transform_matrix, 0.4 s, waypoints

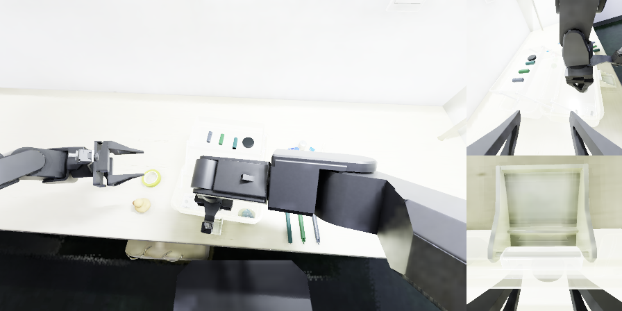R 420 79 30, 0 -2 -100, 17 99 -2, 49. L 470 267 193, 20 -93 -30, -94 -9 -34, 54. Base. Camera 219 25 645, 52 1 -86, 0 -100 -1
right matrix: -0.985 0.171 0.003 0.420 0.171 0.985 -0.020 0.079 -0.006 -0.019 -1.000 0.030; gripper: 0.049
left matrix: -0.289 -0.936 0.200 0.470 -0.345 -0.093 -0.934 0.267 0.893 -0.339 -0.296 0.193; gripper: 0.054
base: 0.000 0.000 0.000

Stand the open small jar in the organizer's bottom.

right matrix: -0.987 0.154 0.043 0.428 0.159 0.978 0.136 0.081 -0.021 0.141 -0.990 0.085; gripper: 0.050
left matrix: -0.289 -0.937 0.198 0.469 -0.343 -0.092 -0.935 0.267 0.894 -0.338 -0.295 0.193; gripper: 0.056
